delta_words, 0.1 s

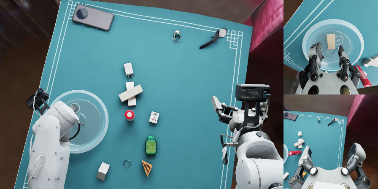R 261 683 107, 2 61 80, 100 0 -2, 121. L -269 894 74, -18 97 17, 69 1 72, 50. Camera 948, 0 99 16, 100 0 0

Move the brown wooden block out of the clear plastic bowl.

L left 2 down 13 away 1 tipaway 0 open 1
